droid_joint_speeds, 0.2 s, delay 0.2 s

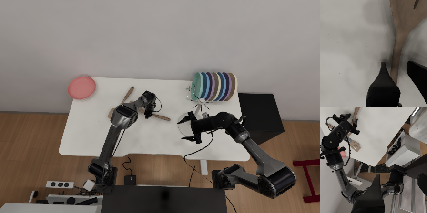R joints 27 68 -50 43 58 75, 181 -73 333, 4 68 -73, -91 -27 -31, 65. L joints -26 144 -101 3 49 -105, 413 102 14, 0 0 -100, 97 -25 1, 39. Camera -113 41 1141, 46 -1 -89, 3 -100 2

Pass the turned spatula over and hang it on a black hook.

[0.00, 0.00, 0.00, 0.00, 0.00, 0.00, 0.35, 0.00, 0.00, 0.00, 0.00, -0.01, -0.01, 0.73]
